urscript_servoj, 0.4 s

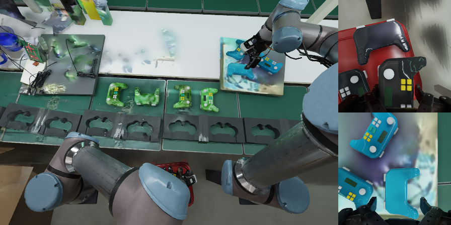R joints 76 -71 100 -119 -88 -95, 595 -400 119, 1 4 -100, -99 14 0, 88. L joints -21 -35 127 -180 -81 -9, 7 -58 -241, 15 -2 -99, 97 -20 15, 73. Camera 85 0 757, 33 0 -94, 0 -100 0
servoj([1.3285, -1.2424, 1.7513, -2.0739, -1.5404, -1.6644]) # right
rq_move(0) # right
servoj([-0.3747, -0.6135, 2.2186, -3.1336, -1.4182, -0.1560]) # left
rq_move(44) # left

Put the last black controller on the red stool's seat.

rq_move(1) # right
servoj([-0.3703, -0.5633, 2.1976, -3.1634, -1.4184, -0.1513]) # left
rq_move(161) # left
